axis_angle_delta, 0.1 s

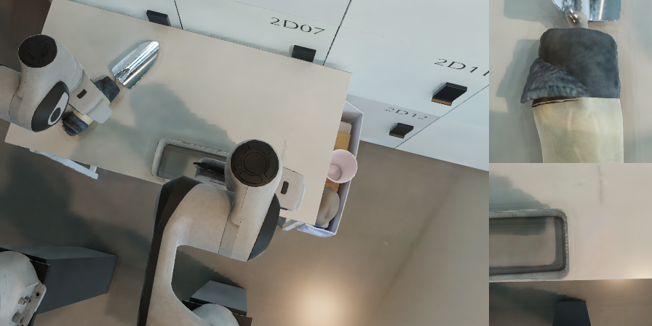R 324 -257 297, -2 2 -100, -4 -100 -2, 78. L 464 180 100, -1 0 -100, -48 -87 0, 78. Camera 209 -278 1346, 15 4 -99, 25 -97 0

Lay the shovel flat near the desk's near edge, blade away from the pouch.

left position: 0.3 -0.3 -0.8; rotation: 0.06 -0.16 -0.99 0.7
